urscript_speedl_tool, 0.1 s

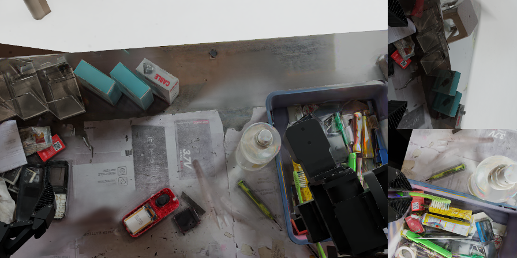R 191 782 15, 2 100 1, 93 -2 38, 9. L -290 765 80, 17 56 81, 98 -3 -19, 105. Camera 916, 0 98 20, 100 0 0

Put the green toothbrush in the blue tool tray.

speedl(in_tool([0.089, 0.087, 0.029, 0.04, 0.00, 0.06]), a=5) # right
rq_move(255) # right
speedl(in_tool([0.000, 0.000, 0.000, 0.00, 0.00, 0.00]), a=5) # left
rq_move(0) # left
